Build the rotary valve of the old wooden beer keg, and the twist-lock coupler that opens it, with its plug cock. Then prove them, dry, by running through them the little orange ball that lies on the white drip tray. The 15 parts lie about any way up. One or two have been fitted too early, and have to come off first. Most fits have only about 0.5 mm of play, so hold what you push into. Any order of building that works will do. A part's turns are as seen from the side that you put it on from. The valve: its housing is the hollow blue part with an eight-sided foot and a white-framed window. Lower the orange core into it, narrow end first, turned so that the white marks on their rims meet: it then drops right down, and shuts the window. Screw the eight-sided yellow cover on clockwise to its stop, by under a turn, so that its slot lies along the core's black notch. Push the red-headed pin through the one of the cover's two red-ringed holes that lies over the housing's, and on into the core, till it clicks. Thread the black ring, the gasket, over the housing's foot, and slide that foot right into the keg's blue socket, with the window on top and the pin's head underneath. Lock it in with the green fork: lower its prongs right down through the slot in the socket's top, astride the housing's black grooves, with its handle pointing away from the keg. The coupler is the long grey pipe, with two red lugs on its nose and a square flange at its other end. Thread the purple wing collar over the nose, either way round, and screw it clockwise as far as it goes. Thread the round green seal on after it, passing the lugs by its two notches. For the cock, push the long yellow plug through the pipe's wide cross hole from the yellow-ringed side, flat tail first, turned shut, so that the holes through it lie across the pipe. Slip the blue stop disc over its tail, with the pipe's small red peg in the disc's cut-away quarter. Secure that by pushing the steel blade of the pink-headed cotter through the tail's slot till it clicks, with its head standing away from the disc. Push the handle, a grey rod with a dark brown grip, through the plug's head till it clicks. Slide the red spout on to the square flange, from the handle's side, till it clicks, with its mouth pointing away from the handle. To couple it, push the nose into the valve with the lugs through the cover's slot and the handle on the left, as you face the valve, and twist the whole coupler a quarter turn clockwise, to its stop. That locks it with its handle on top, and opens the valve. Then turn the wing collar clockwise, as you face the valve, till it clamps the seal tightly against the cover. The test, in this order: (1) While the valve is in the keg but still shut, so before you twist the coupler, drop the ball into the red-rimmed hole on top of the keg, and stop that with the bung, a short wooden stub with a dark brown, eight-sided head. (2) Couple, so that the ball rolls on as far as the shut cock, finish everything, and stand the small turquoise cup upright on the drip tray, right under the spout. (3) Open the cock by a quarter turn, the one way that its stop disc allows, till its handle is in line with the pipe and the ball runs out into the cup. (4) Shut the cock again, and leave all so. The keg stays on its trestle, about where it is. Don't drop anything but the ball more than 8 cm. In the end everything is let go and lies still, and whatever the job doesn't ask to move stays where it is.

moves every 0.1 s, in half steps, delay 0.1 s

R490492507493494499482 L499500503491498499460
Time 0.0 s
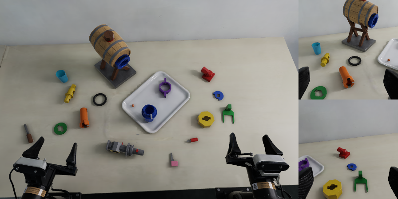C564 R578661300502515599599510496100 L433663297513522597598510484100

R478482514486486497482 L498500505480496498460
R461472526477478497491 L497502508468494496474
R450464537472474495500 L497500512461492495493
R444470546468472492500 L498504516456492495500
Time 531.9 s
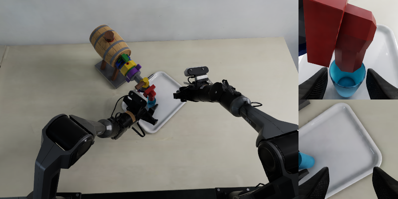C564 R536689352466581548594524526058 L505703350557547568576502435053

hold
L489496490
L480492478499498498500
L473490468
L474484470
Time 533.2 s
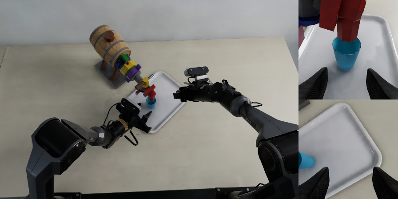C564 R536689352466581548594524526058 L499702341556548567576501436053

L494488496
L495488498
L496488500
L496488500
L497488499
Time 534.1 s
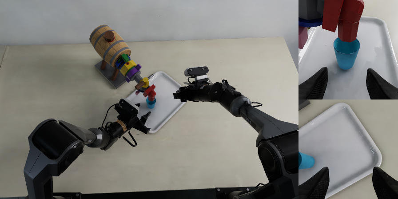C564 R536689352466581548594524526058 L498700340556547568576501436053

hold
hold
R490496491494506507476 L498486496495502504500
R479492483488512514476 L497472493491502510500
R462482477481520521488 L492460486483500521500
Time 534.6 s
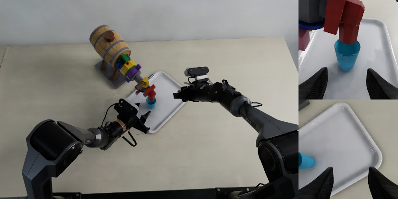C564 R536689351466581547594525523041 L497698340556547568576502436053

R448470475478526525500 L490456482476500526500
R437458479477528527500 L489450479474498526500
R436454484477530527500 L489448474472500527500
R434452489477530527500 L487444469473500529500
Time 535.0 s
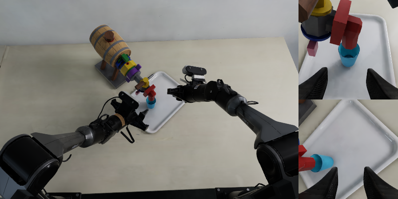C564 R528685348462582542592540505035 L495690338549561562576504436053

R433452492476532526500 L481440467474498531500
R434452494476532526500 L478434464473498529500
R434458494474532524500 L478430455470500526500
R454476494480520515500 L488452462475500517500
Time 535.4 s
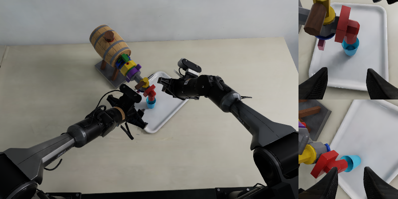C564 R517677348457581539583553482035 L492679334537575554576508436053

R457480492481520512500 L486452462479500518500
R453480492480522513500 L483446461479500518500
R458480494481520512500 L485446465481500517500
R458482494482518510500 L486444467483498516500
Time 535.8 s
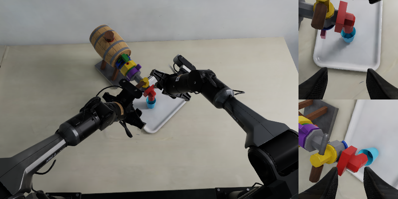C564 R510672348455582536575557465035 L489670328530584545576508435053

R460484493484516509500 L487446469483498516500
R463486494484516509500 L486448473484498513500
R470488496485514506500 L488454477488498512500
R479494496491510504500 L492470482491498508500
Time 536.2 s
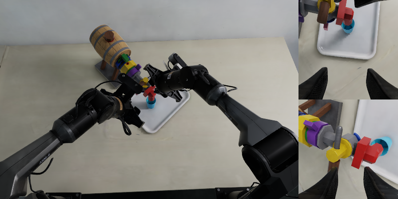C564 R503669348454582534567557453035 L487661324523589538575508435053

R481494495493508503500 L497486488493498505500
R478496494493508503500 L499494494
R476494495491510504500 L500496496
R478494494491508504500 L503496497
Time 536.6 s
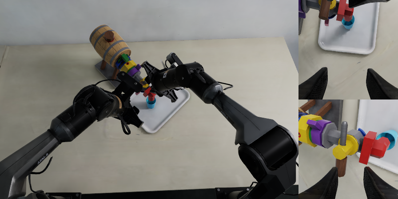C564 R501668348454582533563557447035 L486659323521591536576508435053

R481496495493508503500 L503496497
R481496495492508501500 L501496497
R481496495492508501500
R487496495494504501500
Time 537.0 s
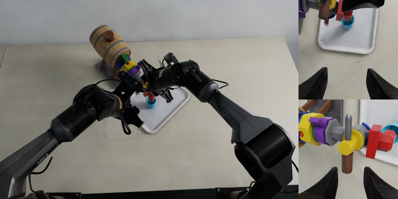C564 R497667348454583532557555440035 L486658323521591535576508435053

R491498495
R496500495
R496502495
R496502495
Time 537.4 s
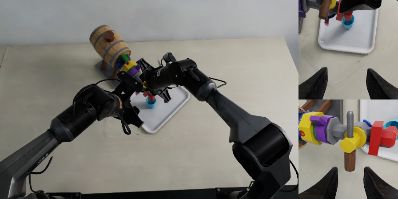C564 R496666348454583531556555438035 L486658323521591535576508435053

R498502494
R498502496
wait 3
R493510505
R488520507
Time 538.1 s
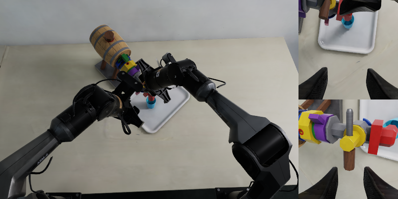C564 R496667348454583531557554438035 L486658323521591535576508435053

R483524512
R483522516
R484514518506502504500
R485510515506502504500
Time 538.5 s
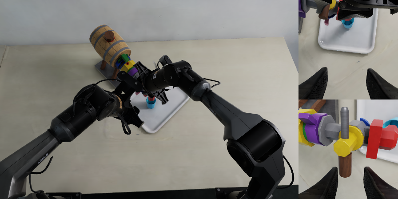C564 R494672348455585529558552437035 L486658323520591535576508435053

R488504514504502505500
R491508510
R490510511
R488510512
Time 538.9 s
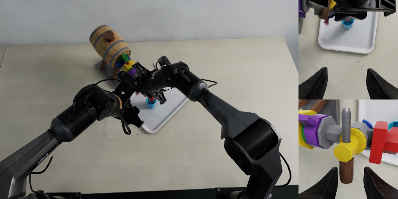C564 R493674350455584530557553437035 L486658323520591535576508435053

R488504512
R491498508
R492494508
R492492508
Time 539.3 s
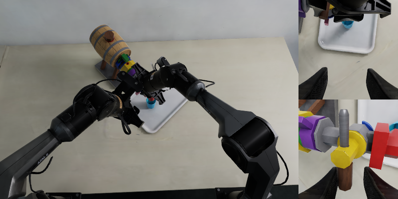C564 R492676350455584530557553437035 L486658323520591535576508435053

R493492505
R493492505
R493494505
R497496503
hold
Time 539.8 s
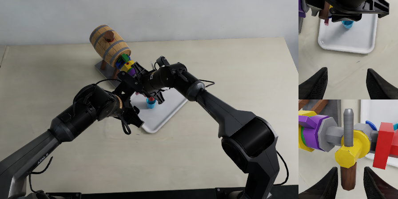C564 R491675351454583531557554438035 L486658323520591535576508435053

hold
hold
hold
R502500499505492496487
R505502496510484493487
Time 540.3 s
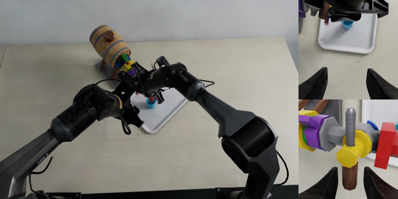C564 R491675351454583531557555438032 L486658323520591535576508435053

R508502492517472488494
R511504491520466487500
R515500489521464484500
R517500488522462486500
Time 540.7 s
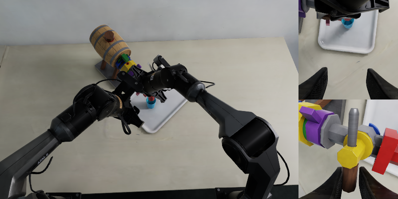C564 R492676350454583531568556453023 L486658323520591535576508435053

R518498492522462486500
R519498494524462485500
R520498496524464485500
R523498497524464485500
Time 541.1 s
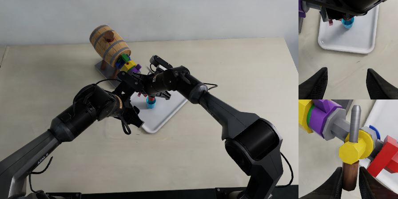C564 R493676348453583531581554477023 L486658323520591535576508435053

R523498499521462484500
R522498499521462484500
R522500499521462484500
R523500497521462484500
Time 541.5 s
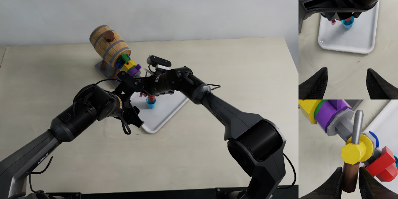C564 R495676349453582532587549502023 L486658323520591535576508435053

R523500497521462484500
R523500499521462484500
R522500499521464484500
R522498499521464484500
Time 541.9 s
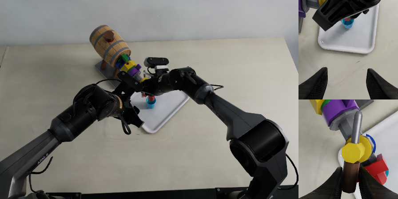C564 R498677348453582531587540528023 L486658323520591535576508435053

R520498502522462486500
R521498504522462486500
R519498505521462484500
R519496505521464484500
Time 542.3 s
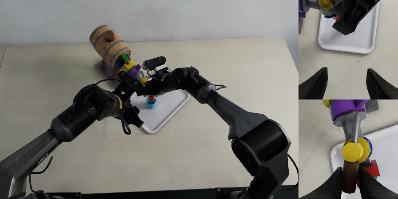C564 R500677349452582531581528551023 L486658323520591535576508435053

R517498504521462484500
R519498505521462484500
R518498505521462484500
R518498505520462485500
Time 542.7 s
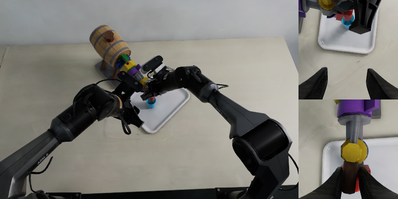C564 R502677350452582532570514570023 L486658323520591535576508435053

R512498502513474490500
R509498501504486494500
R506498498
R506500498
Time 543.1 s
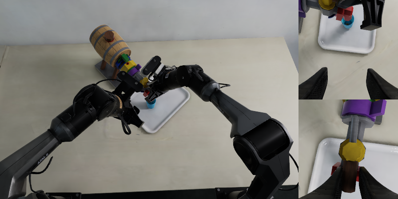C564 R503677351452582532560504580023 L486658323520591535576508435053

R507502497
R507504497
R506502498
R504502498
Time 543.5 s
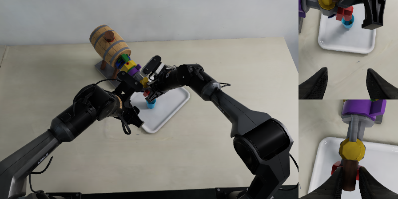C564 R504677351452582531559505580023 L486658323520591535576508435053

hold
hold
hold
R499500498495510504500
R497502497491518508500
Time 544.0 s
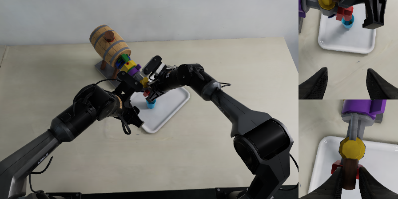C564 R504677351452582530559505580023 L486658323520591535576508435053

R495502493484528513500
R492502491480536515500
R489500490479540516500
R485496491477542518500
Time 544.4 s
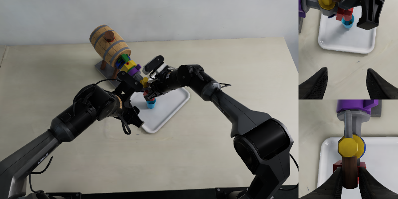C564 R504678350452583530570516570023 L486658323520591535576508435053

R485494491479542518500
R483494492479540518500
R483492490479540518500
R482492493479540518500
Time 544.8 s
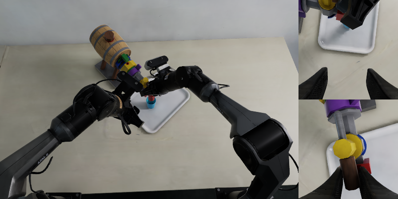C564 R502678349452583530582530549023 L486658323520591535576508435053

R480490493479542518500
R480490493479542518500
R479488496479542518500
R480488500481540517500
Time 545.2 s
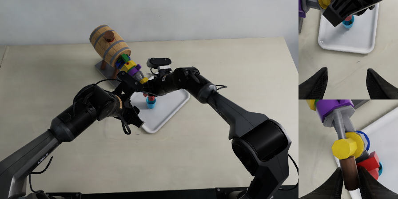C564 R500678348452583529588542524023 L486658323520591535576508435053

R479488502481540517500
R479490502481540517500
R480492504480540515500
R480494504480540515500
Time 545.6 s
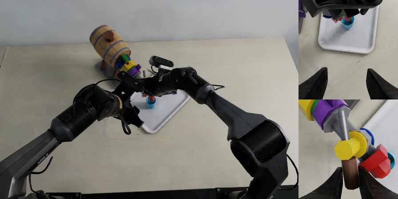C564 R497676348452583530587550501023 L486658323520591535576508435053

R480494504480538515500
R480496504480538515500
R481496506480538515500
R481496506478540514500
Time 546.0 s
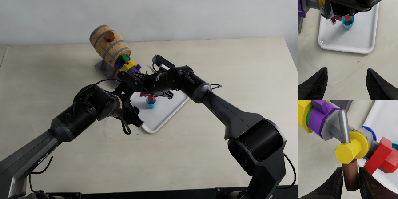C564 R495676349452582530578556473023 L486658323520591535576508435053

R483496505478540514500
R483496505478538514500
R485498505478538514500
R485496505478538514500
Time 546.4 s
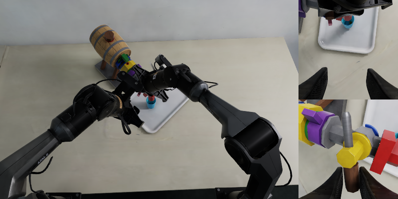C564 R493675350452582531567557452023 L486658323520591535576508435053

R485498505476538515500
R485498506476538515500
R490498502484526509500
R493500499493512503500
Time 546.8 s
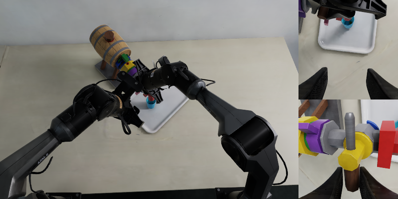C564 R491674353452582531547553430023 L486658323520591535576508435053

R494500496
R496500495
R496502495
R496502495
